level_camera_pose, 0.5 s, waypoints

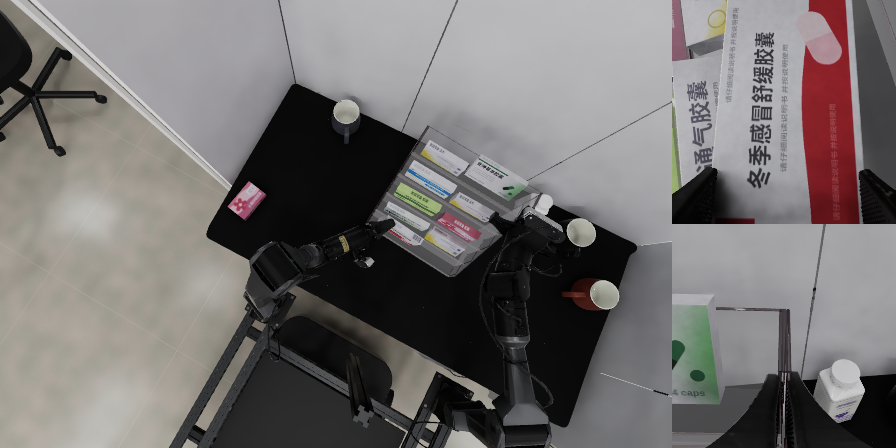R 428 751 159, 50 42 76, 84 0 -55, 2. L 140 977 169, 90 17 41, -22 97 8, 64. Camera 1065, 0 98 17, 100 0 0
R607688290550542576584500445002 L535744292590517541478597508064

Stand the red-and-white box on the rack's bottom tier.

R607688290550542576584500445000 L535749292589521540476597502080
